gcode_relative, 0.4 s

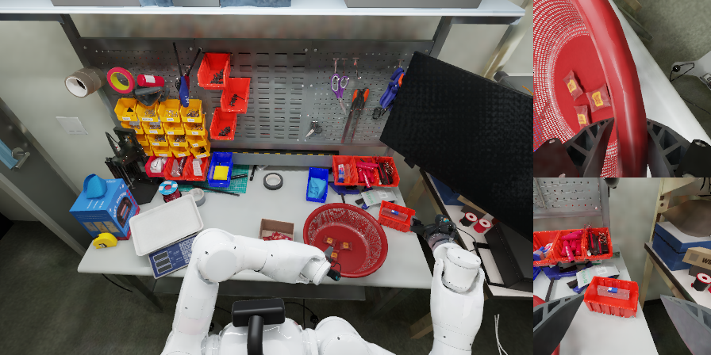R 397 -638 260, 84 -28 -47, -32 -95 0, 77. L 321 -262 86, 38 -36 -85, -61 59 -52, 23. Camera -126 -18 1120, 67 -3 -74, -6 -100 -2

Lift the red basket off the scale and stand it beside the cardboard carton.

T2 G91 G1 X1.1 Y1.0 Z-6.2 A0.0 B0.0 C0.1 S0.0
